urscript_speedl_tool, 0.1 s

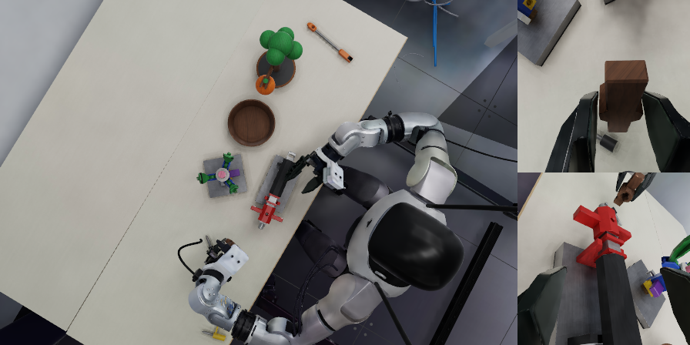R 98 973 5, -67 35 -65, -70 -60 39, 69. L -75 999 -153, 27 81 51, 71 19 -68, 28. Camera 1083, 0 100 4, 100 0 0

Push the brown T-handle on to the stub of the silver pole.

speedl(in_tool([0.000, 0.000, 0.000, 0.00, 0.00, 0.00]), a=5) # right
rq_move(35) # right
speedl(in_tool([0.039, 0.065, 0.032, 0.12, 0.50, -0.49]), a=5) # left
rq_move(203) # left
